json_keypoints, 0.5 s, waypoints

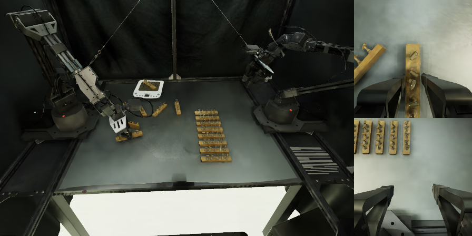R 95 -322 161, 1 57 -82, 100 -1 1, 54. L -85 205 22, 12 -37 -92, -94 -35 1, 22. Camera -696 24 588, 79 -3 -62, -4 -100 -1
{"right": {"points": [93.8, -391.3, 259.4, 58.2, -322.0, 160.9, 132.6, -322.7, 161.6]}, "left": {"points": [-100.2, 249.5, 132.9, -105.0, 198.0, 22.6, -65.5, 212.6, 22.1]}}

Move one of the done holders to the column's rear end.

{"right": {"points": [94.1, -391.3, 259.6, 58.3, -322.0, 161.2, 132.7, -322.6, 161.8]}, "left": {"points": [-101.5, 248.3, 167.4, -96.6, 199.5, 57.4, -77.9, 206.6, 56.9]}}
